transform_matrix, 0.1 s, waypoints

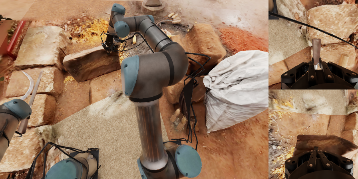R 723 95 193, -12 33 -94, -29 89 35, 1. L 279 546 194, 19 -2 -98, 1 100 -1, 22. Camera 77 -4 831, 45 -9 -89, -10 -99 5
right matrix: -0.951 -0.286 -0.117 0.723 -0.309 0.891 0.331 0.095 0.010 0.351 -0.936 0.193; gripper: 0.001
left matrix: -0.981 0.015 0.194 0.279 0.012 1.000 -0.015 0.546 -0.194 -0.013 -0.981 0.194; gripper: 0.022

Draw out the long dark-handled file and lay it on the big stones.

right matrix: -0.954 -0.279 -0.107 0.723 -0.299 0.895 0.330 0.095 0.003 0.347 -0.938 0.193; gripper: 0.000
left matrix: -0.981 0.012 0.193 0.279 0.010 1.000 -0.013 0.550 -0.193 -0.011 -0.981 0.194; gripper: 0.000
